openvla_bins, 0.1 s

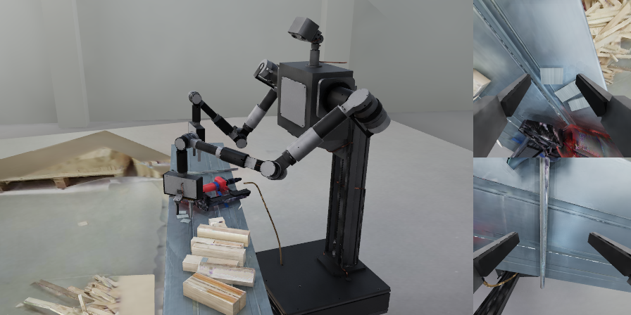R -201 -7 2290, -2 95 32, -35 -31 89, 82. L -209 222 1817, 0 94 34, -92 -14 38, 53. Camera 872, 0 -94 -34

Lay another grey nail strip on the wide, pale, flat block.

128 128 128 128 128 128 252 127 127 126 127 128 129 168
